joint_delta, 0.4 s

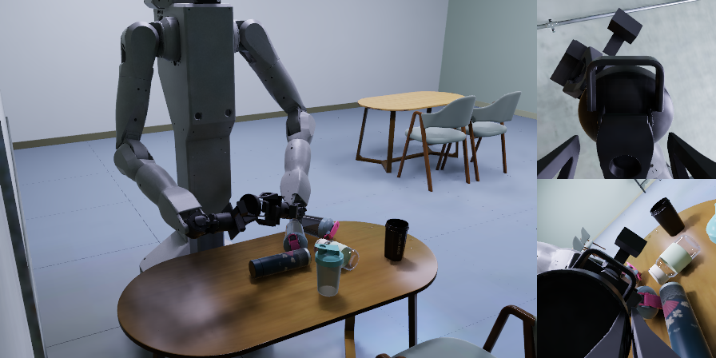R joints -11 -15 18 69 -16 -29 82, 509 -21 252, -10 99 -12, 74 -1 -68, 5. L joints 10 32 -51 -73 95 21 61, 457 19 260, 32 -88 35, -28 27 92, 69. Torso joints -197. Base. Head 0 64. Camera 1844 -676 932, -83 44 -34, 47 88 0

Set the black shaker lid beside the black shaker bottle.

R495489516500473503487495 L501498500497500500493461 B500500500
